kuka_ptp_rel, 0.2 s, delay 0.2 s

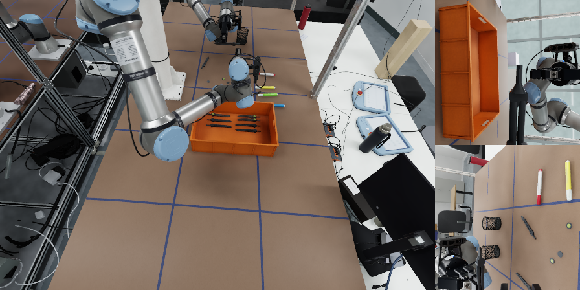R joints 51 -68 95 -5 136 105, 455 -155 320, 2 87 -49, 1 -49 -87, 30. L joints -36 -117 -91 -190 -119 -108, 379 51 297, -1 -97 -23, -6 -23 97, 12. Camera 394 -1140 1009, -1 56 -83, 100 6 3

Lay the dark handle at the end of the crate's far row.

R: PTP_REL {A1 -2.00, A2 2.55, A3 -2.01, A4 1.03, A5 -2.47, A6 -0.62}
R: GRIP(30.0)
L: PTP_REL {A1 0.54, A2 -1.44, A3 0.99, A4 0.44, A5 0.37, A6 0.31}
L: GRIP(0.0)
